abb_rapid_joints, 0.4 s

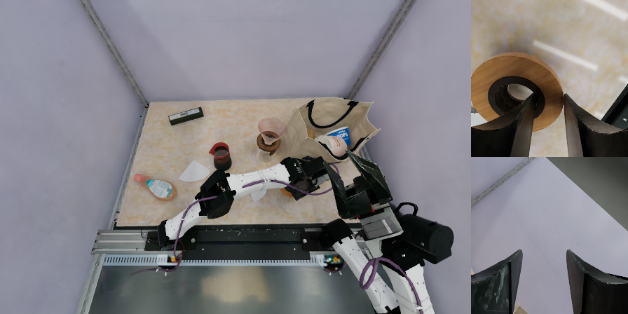R joints 22 8 40 7 -32 -42, 102 -190 461, 42 74 53, 14 -63 76, 50. L joints -71 138 125 -52 -1 -3, 180 -202 60, 15 -39 -91, -92 -39 2, 32. Camera -106 20 854, 50 3 -87, 1 -100 -3
T_ROB_R: MoveAbsJ [22.1,8.4,40.2,7.4,-31.8,-41.9], vmax, fine, tool0;
T_ROB_R: g_MoveTo 50.4;
T_ROB_L: MoveAbsJ [-71.3,137.9,125.2,-52.4,-1.4,-3.1], vmax, fine, tool0;
T_ROB_L: g_MoveTo 31.8;

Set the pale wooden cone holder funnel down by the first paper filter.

T_ROB_R: MoveAbsJ [22.5,8.8,39.8,5.0,-30.9,-40.8], vmax, fine, tool0;
T_ROB_R: g_MoveTo 49.9;
T_ROB_L: MoveAbsJ [-70.8,138.1,120.7,-48.2,-3.1,-2.1], vmax, fine, tool0;
T_ROB_L: g_MoveTo 0.0;
